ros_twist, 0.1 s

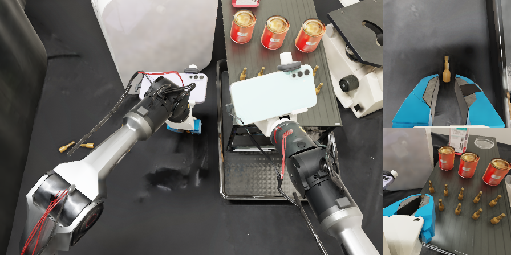R 438 -155 204, 81 17 -56, 20 -98 0, 5. L 416 -22 16, 21 -14 -97, -14 -98 11, 25. Camera 47 -20 886, 40 -1 -92, 1 -100 2

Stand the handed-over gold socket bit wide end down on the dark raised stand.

right_twist: {linear: {x: 0.000, y: 0.000, z: 0.000}, angular: {x: 0.00, y: 0.00, z: 0.00}}
right_gripper: {position: 0.000}
left_twist: {linear: {x: -0.004, y: 0.003, z: 0.000}, angular: {x: 0.00, y: 0.00, z: 0.00}}
left_gripper: {position: 0.026}
